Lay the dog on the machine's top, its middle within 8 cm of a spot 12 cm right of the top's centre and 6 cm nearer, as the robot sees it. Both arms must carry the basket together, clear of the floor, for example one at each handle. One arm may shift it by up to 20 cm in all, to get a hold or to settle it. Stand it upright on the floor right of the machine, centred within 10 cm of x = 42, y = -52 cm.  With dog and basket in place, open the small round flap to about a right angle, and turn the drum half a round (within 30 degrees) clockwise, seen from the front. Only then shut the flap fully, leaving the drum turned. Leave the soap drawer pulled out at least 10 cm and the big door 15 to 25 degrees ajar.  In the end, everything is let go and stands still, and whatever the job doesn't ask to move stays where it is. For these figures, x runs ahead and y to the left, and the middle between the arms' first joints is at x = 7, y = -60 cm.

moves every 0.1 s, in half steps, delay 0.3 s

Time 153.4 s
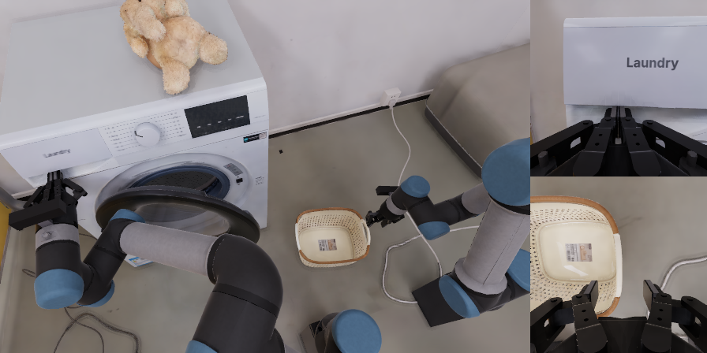C558 R606783370486599499599514507051 L374656348462506592592499539001

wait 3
L500504500
L500506500499500502499
L500506500
L498504499
L498504499
L498504499
hold
L500500500
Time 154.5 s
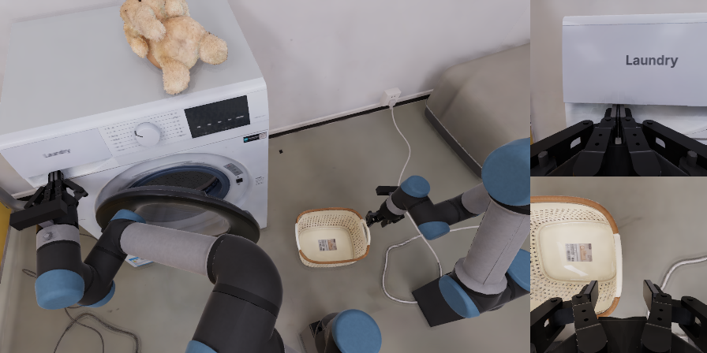C558 R606783370486599499599514507051 L374656348462506592592500538001

hold
L500498500
L500496500
L500494500
L500494500
L500492500
L501492498
L501492498
L501492498
L500492500
L500494500
L500494500
L501496498
hold
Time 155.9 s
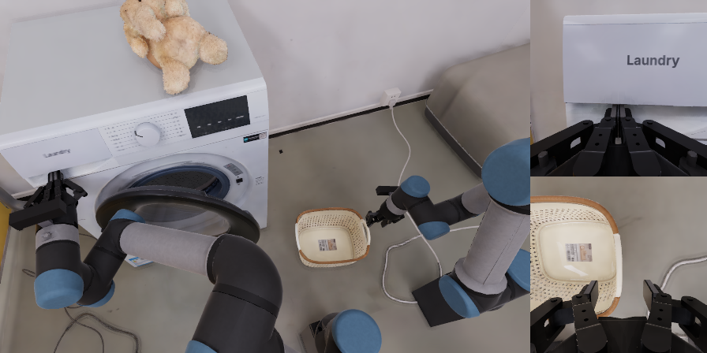C558 R606783370486599499599514507051 L374656348462506592592500538001

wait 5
L500498500
hold
L501498498
L501498496
L504498491
L505498487
L508498479
L509498476
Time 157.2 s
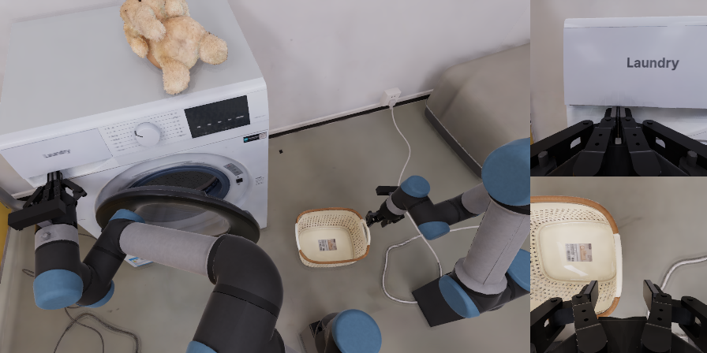C558 R606783370486599499599514507051 L374656348462506592592500538001

L511498470
L512498468
L512498468
L512498468
L512498468
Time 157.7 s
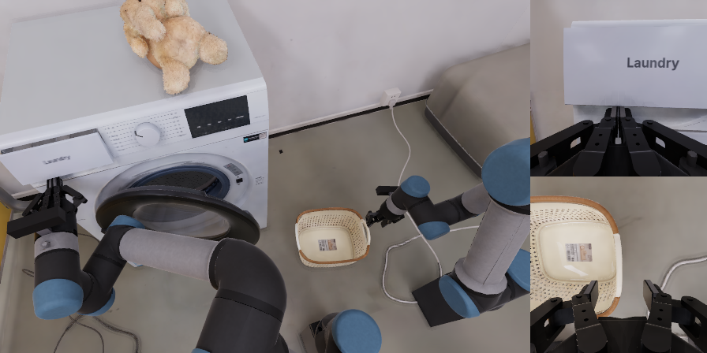C558 R606783370486599499599514507051 L376656343462506592592500539001

L513498466
L512498468
L512498468
L512498468
L512498468
